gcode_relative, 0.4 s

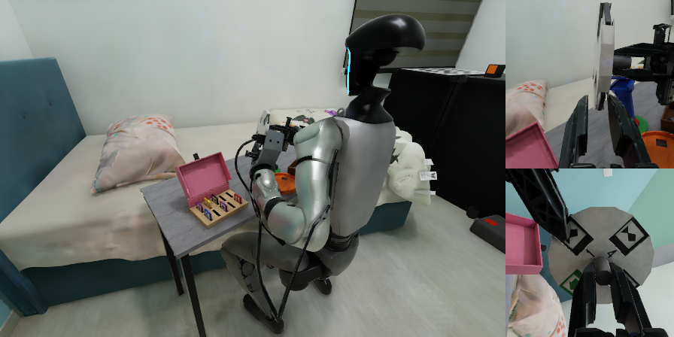R 233 68 326, 23 92 31, -1 -32 95, 15. L 212 120 298, 82 -51 26, -45 -85 -27, 20. Camera -272 501 563, 70 -51 -49, -59 -81 0

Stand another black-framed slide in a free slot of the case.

T1 G91 G1 X0.0 Y0.0 Z0.0 A0.0 B0.0 C0.0 S0.0
T2 G91 G1 X0.9 Y0.6 Z-0.4 A0.3 B0.1 C-0.1 S0.0
